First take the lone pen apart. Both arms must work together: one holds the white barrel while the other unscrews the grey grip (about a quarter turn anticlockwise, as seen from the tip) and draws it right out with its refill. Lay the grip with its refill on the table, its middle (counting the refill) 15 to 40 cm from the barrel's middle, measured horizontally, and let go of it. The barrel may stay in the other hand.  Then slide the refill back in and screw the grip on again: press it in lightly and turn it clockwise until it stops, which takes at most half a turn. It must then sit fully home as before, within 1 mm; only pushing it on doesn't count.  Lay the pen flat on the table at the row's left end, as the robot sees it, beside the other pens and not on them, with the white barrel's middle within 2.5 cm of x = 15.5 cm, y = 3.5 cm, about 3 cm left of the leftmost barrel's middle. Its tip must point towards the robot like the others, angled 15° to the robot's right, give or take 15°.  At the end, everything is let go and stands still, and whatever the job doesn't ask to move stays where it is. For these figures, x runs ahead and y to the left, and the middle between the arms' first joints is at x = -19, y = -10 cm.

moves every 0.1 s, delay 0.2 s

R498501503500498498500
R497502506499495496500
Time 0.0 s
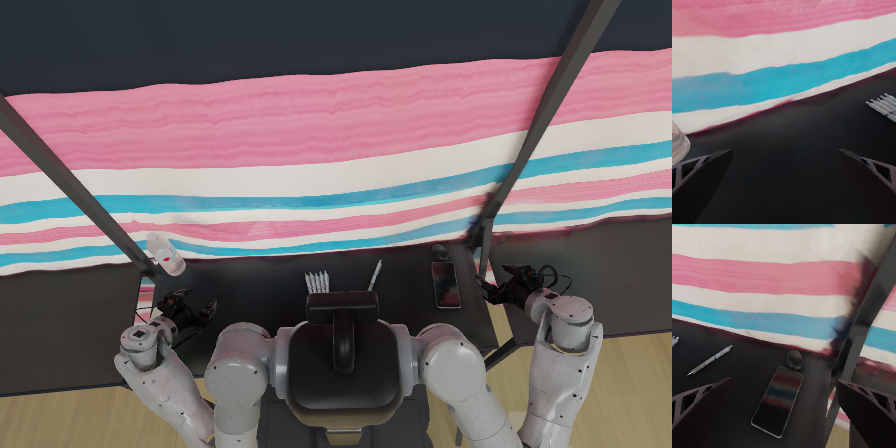C560 R600755359465559573591502542079e595744245 L403785353529558576593500464080e440768252

R493504512499490492500
R490506517498486489500
R485508521497481486494
R482510525497478484494
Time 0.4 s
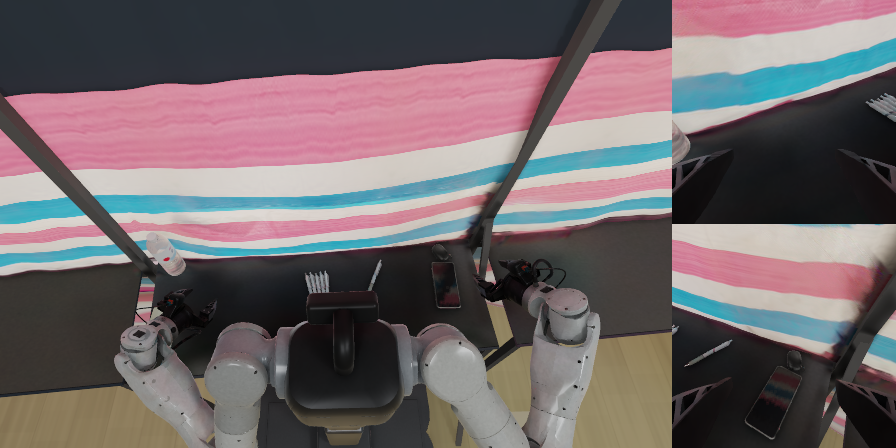C560 R598757363463563568585493552079e602740249 L403785353529558576593500464080e440768252

R477513525497477484494
R474514524497476484500
R471516523497476484500
R469518523498476484500e527477545
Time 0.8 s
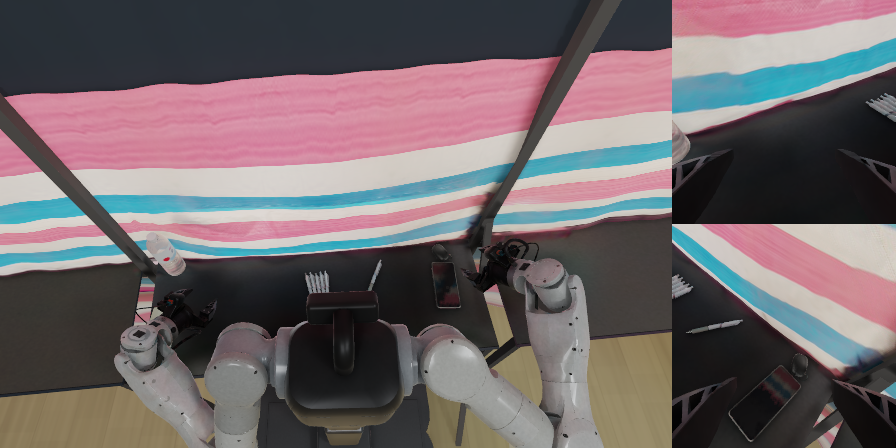C560 R590761371460573556565479573072e613733260 L403785353529558576593500464080e440768252

R467520521498476484500e524475548
R466519520498476485500
R464522517498475485494
R464526515497474486494
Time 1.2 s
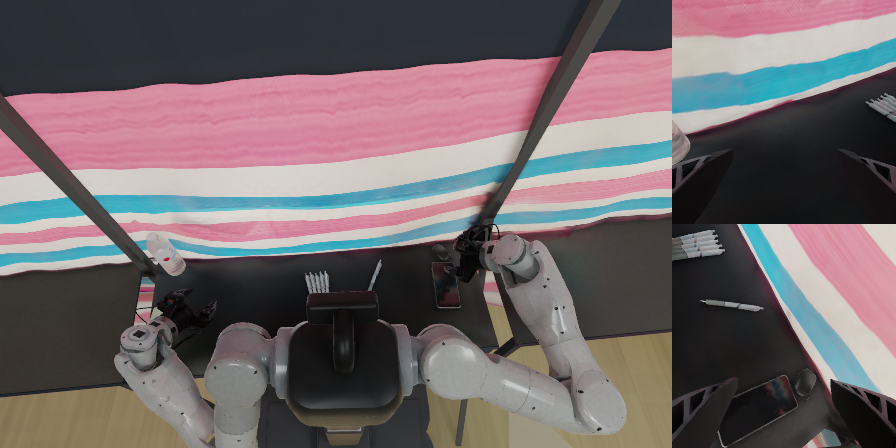C560 R578769379461582541532470590072e622723278 L403785353529558576593500464080e440768252

R463528512497474486495
R463529511497474486500
R463530508497473486500
R464531506497474486500
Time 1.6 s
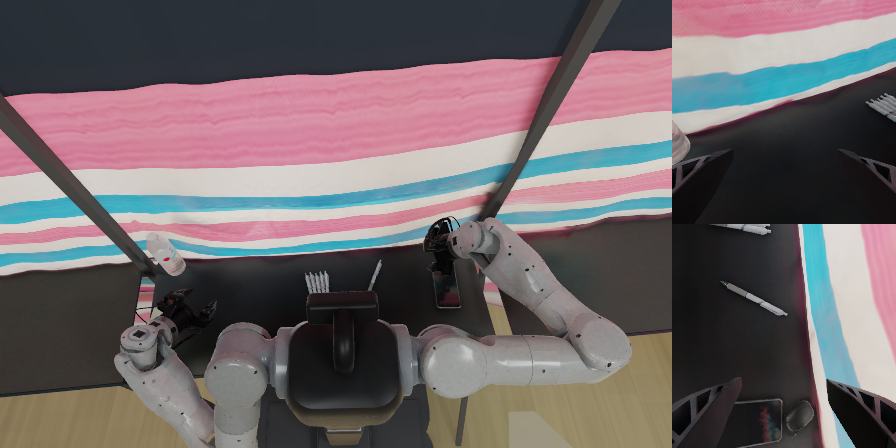C560 R563779385466590526492469595065e625710301 L403785353529558576593500464080e440768252

R464532503496474487500
R464533502496473488500
R465534500497473489494
R466534498497473489494
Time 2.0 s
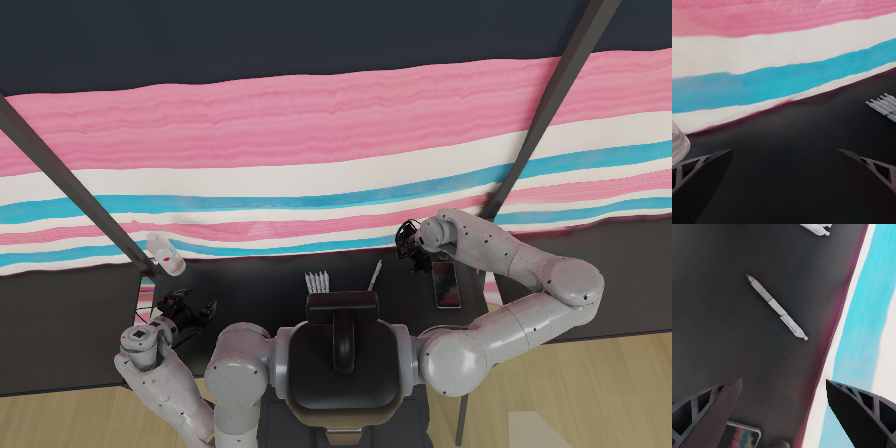C560 R549791387476596513454477586064e616700326 L403785353529558576593500464080e440768252

R468534496496473489495e453493552
R470533495496473489500e448494548
R474527496497476490500
R477523496498480492500
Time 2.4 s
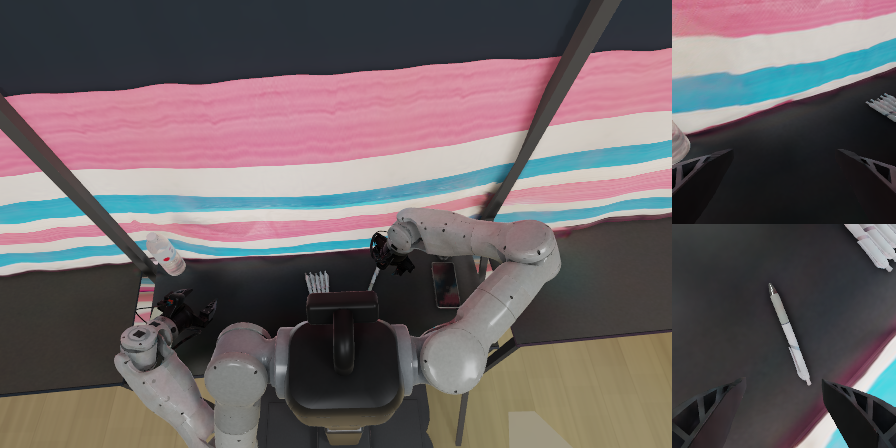C560 R537804386488599502423489563058e600697346 L403785353529558576593500464080e440768252

R485517496498486494500
R490512496498490496500e472494514
R495506498499495498500e481492508
R498500502
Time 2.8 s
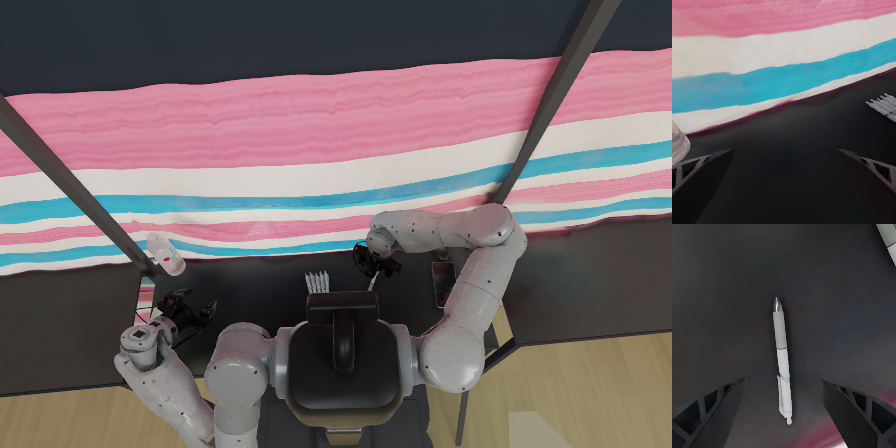C560 R529812384497600498409499542057e585698356 L403785353529558576593500464080e440768252

R500499502
hold
hold
hold
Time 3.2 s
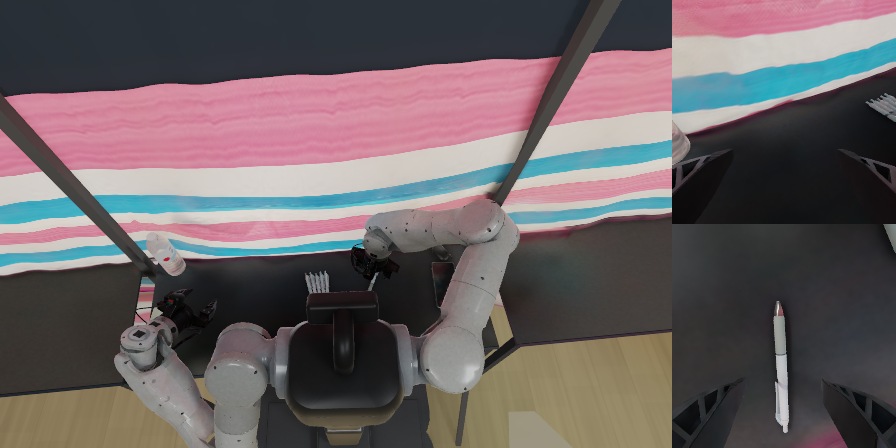C560 R528813384499600497408500539057e581696358 L403785353529558576593500464080e440768252

R500505501500500500477
R500509501500499500477
R501518499500497499486
R501524499500496499500e483505508
R501525498500496500500e480504509
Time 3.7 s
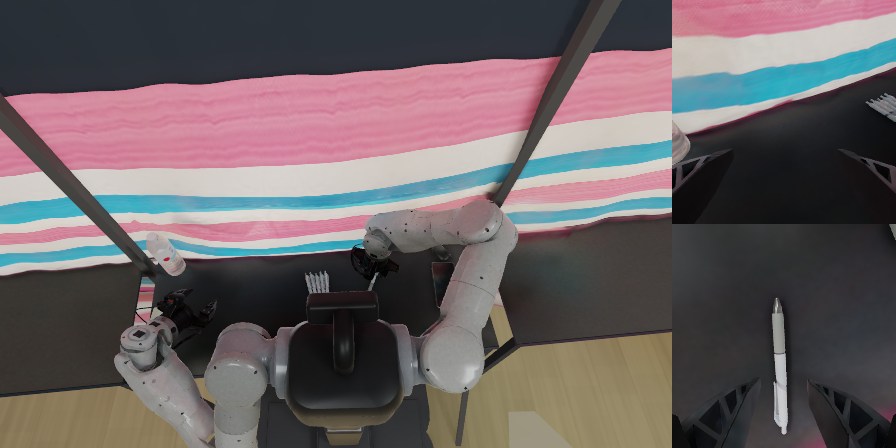C560 R529815385499600498408500538035e580697358 L403785353529558576593500464080e440768252

R500521500500497499500
R499514500
R499510498
R500505499e491497502
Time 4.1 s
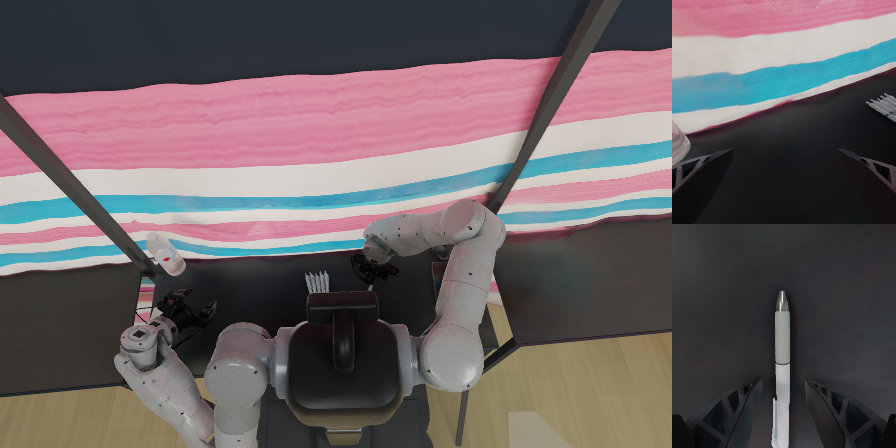C560 R529824385499600498406500535033e575699360 L403785353529558576593500464080e440768252

R501502499e492495502
hold
hold
hold
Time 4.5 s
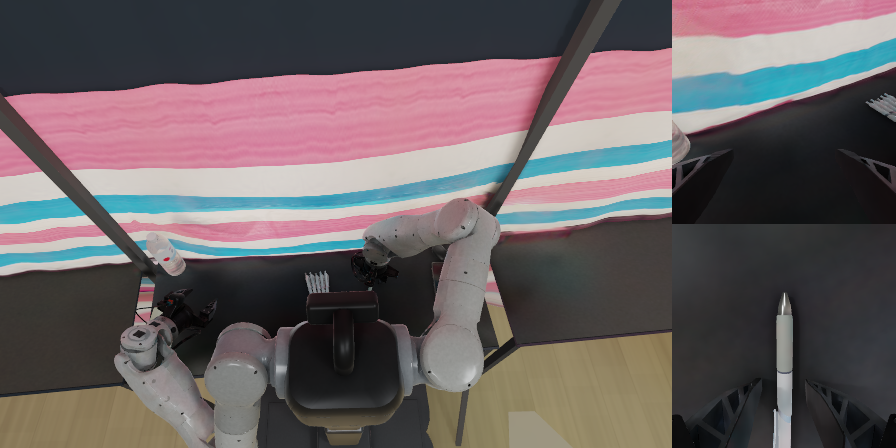C560 R529826385500600498406500534033e572700361 L403785353529558576593500464080e440768252

hold
R499501499500500500485 L503501501501501501494
R499501499500499501485 L506502501503502503494
R500501499500499500475 L512504502506504506491e506492485
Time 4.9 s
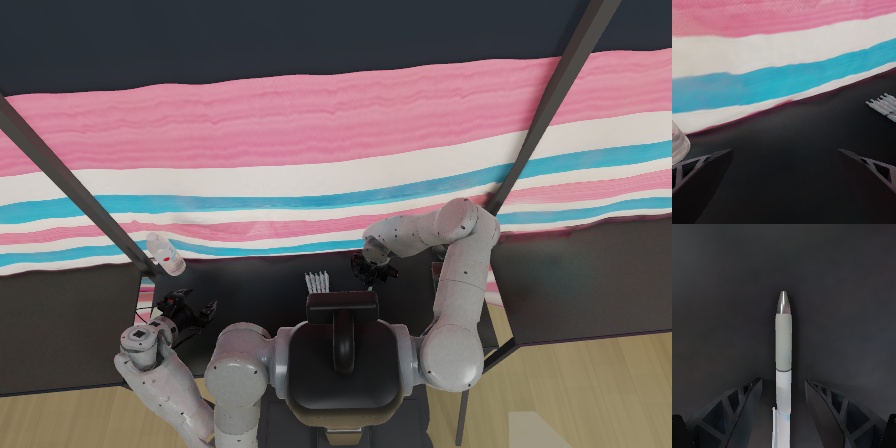C560 R529825385500600498406500534029e572699361 L403785353529558576593501464079e440768252

R501501499500500500482e489493502 L516505502508505507494e508489480
R500499499500500500491e487489502 L523509500508508509492
R500496499500499499492 L526509502510508510494
R498488497500499500491 L527508504511508510492
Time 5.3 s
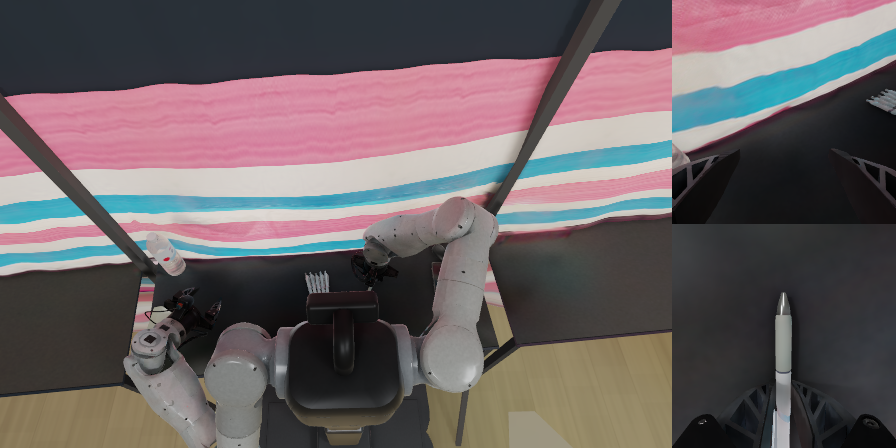C560 R529826385499600498406500535010e571698361 L408787355528553580590514459069e444766248

R497481496 L526508504512508510494e520495491
R489474496502503502491 L526508504512509511492e518495492
R480471497503505503491e498478494 L527510502511509511494
R465474498503507504491e491484497 L526509503511508510492
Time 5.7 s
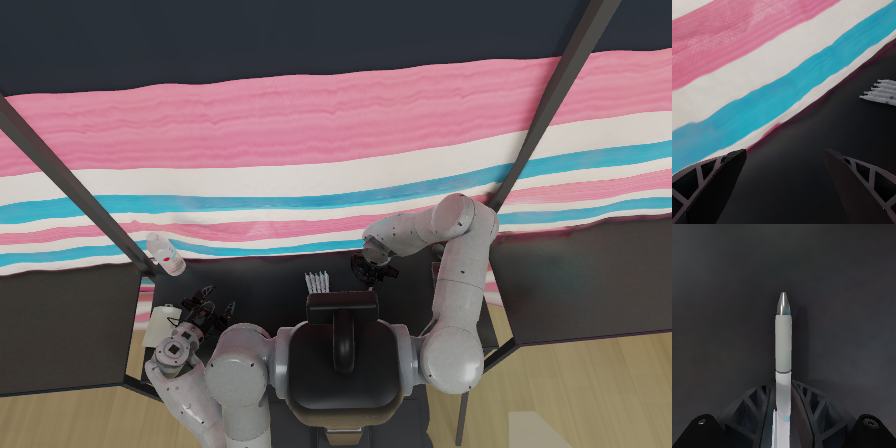C560 R528821383499600498406500535010e569693361 L418789357530544585580536453059e453765245

R454477500504509505491 L526509503511508510494
R447482498505511506491 L526509503511508510491
R444486498505512506491 L526509503511508510494
R441488496504511506491 L525509504512508510492
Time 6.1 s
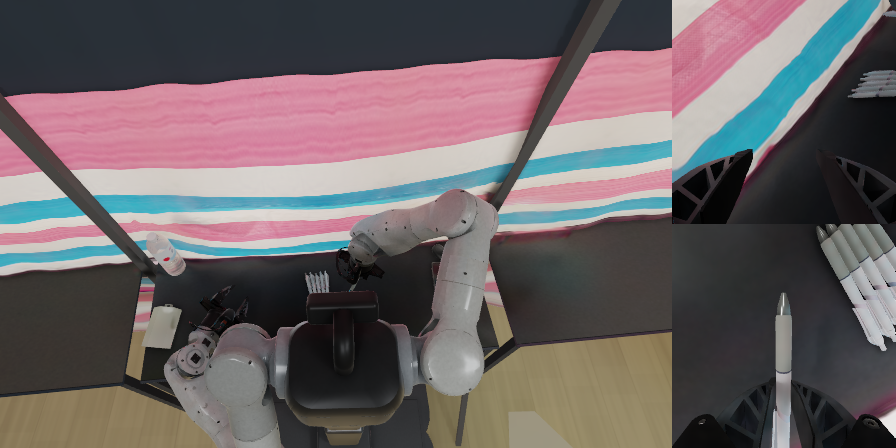C560 R514811382493600503412492548010e567688360 L428793359534536587565558451048e461764245

R441488496504511507492 L525508505512508510494
R441488497505512507492 L526508505511508510492
R442488496504512506492 L526507505512508510494e506501503
R447490495503510506492 L522506505511507508500e501501501
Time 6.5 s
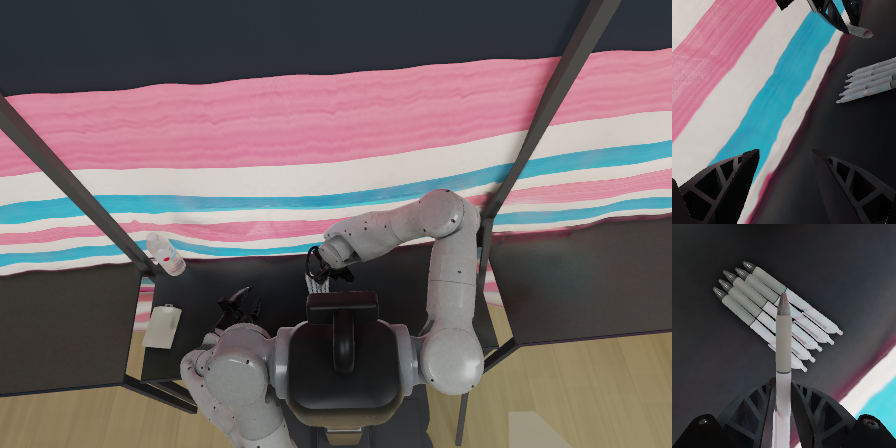C560 R491805381486598512424481563010e558691361 L438796361539528588548575455038e467765247

R453491496503509505492 L521508501508507507500
R468495497502506504492e475499499 L514505502506505505500
R477496497502503503492e479493497 L509502503504503503500e486497493
R490496502 L505502500502502502500
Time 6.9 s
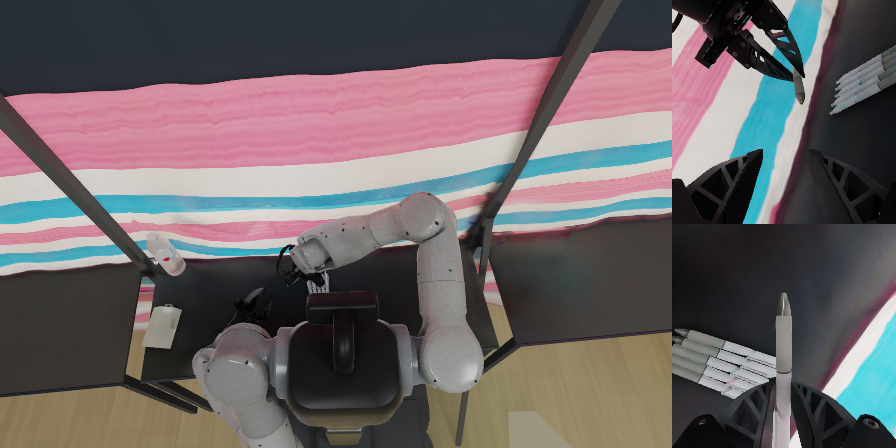C560 R472801379481596519437473573010e549695362 L447799363545521587533587462034e469765248

R494498501 L503503498
R498499502 L501502499
R498499502
R498499501
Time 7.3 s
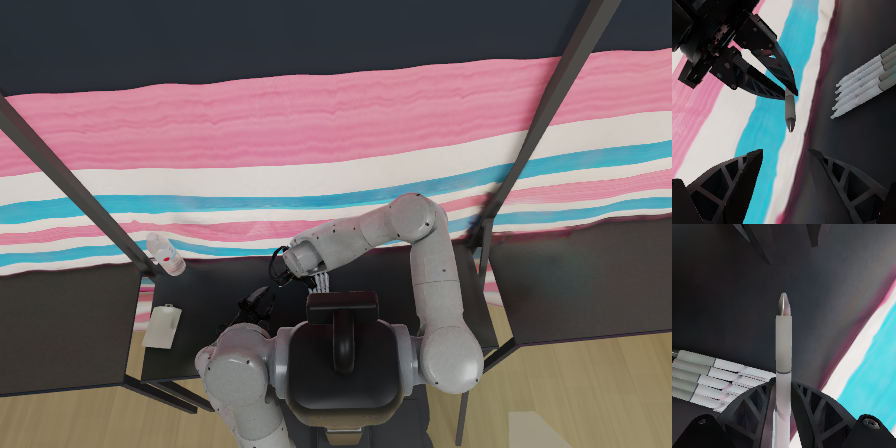C560 R468800378480596521439471574010e544693362 L448799363546519587530589464034e466765247

R498499501
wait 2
L503500501
L506500503
L510500508500501500494e486498495
